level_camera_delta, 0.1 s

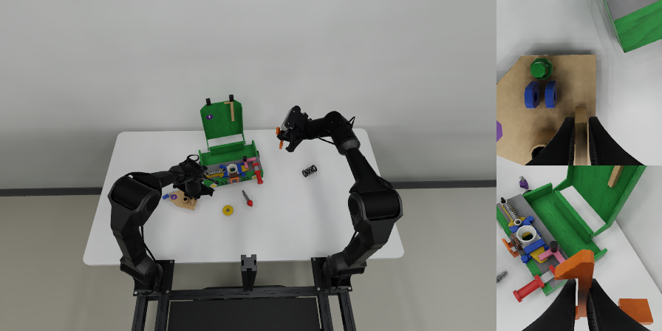R 120 721 539, -61 71 36, 41 -11 91, 7. L -208 945 406, -15 99 0, 97 15 -18, 8. Camera 991, 1 87 50, 100 -1 0

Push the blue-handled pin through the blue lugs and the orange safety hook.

R500500500500500500493 L500500500500500500492
